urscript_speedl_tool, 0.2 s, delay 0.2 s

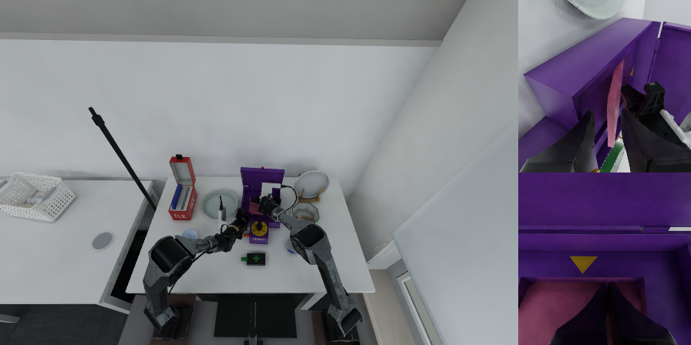R 50 893 612, 3 74 68, 100 1 -5, 0. L -40 862 489, 38 50 78, 3 -85 53, 23. Camera 934, 1 75 66, 100 -2 0

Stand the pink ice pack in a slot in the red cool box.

speedl(in_tool([0.000, 0.000, 0.000, 0.00, 0.00, 0.00]), a=5) # right
rq_move(255) # right
speedl(in_tool([0.003, 0.008, 0.029, 0.00, 0.00, 0.00]), a=5) # left
rq_move(185) # left
